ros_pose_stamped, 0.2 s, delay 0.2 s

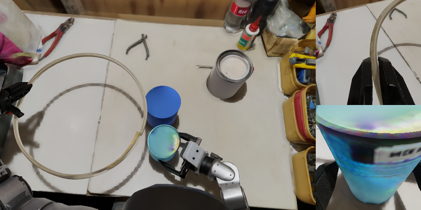R 198 14 67, 32 88 -34, 94 -35 -1, 82. L 283 398 186, 79 -29 -53, -34 -94 1, 7. Camera 98 29 732, 32 5 -95, 16 -99 0
right_pose: {position: {x: 0.1977, y: 0.0135, z: 0.0669}, orientation: {x: -0.674, y: -0.464, z: -0.469, w: 0.331}}
right_gripper: {position: 0.0822}
left_pose: {position: {x: 0.2829, y: 0.3981, z: 0.1860}, orientation: {x: 0.863, y: -0.147, z: 0.475, w: 0.090}}
left_gripper: {position: 0.0070}

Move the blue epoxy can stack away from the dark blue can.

right_pose: {position: {x: 0.1971, y: 0.0160, z: 0.0646}, orientation: {x: -0.673, y: -0.468, z: -0.467, w: 0.332}}
right_gripper: {position: 0.0423}
left_pose: {position: {x: 0.2829, y: 0.3981, z: 0.1862}, orientation: {x: 0.863, y: -0.148, z: 0.474, w: 0.090}}
left_gripper: {position: 0.0000}
